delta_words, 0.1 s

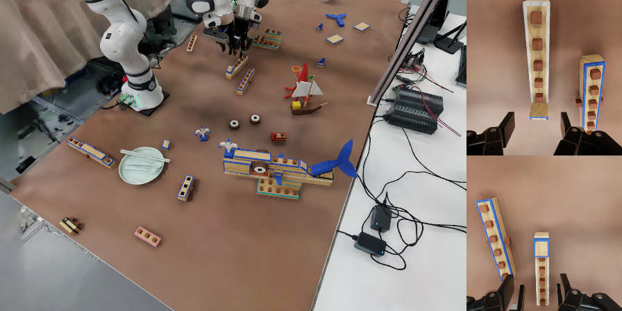R -27 738 1138, 10 98 17, -87 0 49, 60. L 4 794 1195, -21 91 -36, 87 0 -50, 59. Camera 901, -1 82 57, 100 1 0

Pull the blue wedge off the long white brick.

R right 0 tipaway 0 open 1 L left 2 down 41 near 1 tipaway 0 open 1
